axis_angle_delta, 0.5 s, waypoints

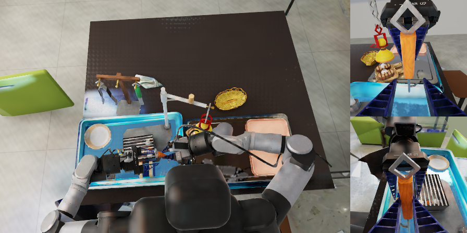R 294 72 247, -6 87 -48, 100 8 3, 20. L 291 100 208, 9 -99 -8, -100 -9 -3, 48. Camera 6 25 1356, 38 -2 -92, -7 -100 -1

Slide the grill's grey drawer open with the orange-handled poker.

right position: 0.0 0.0 0.0; rotation: -0.90 0.30 -0.31 0.1; gripper: 0.0
left position: 0.4 -3.5 -0.3; rotation: 0.27 -0.90 0.34 0.6; gripper: 4.8
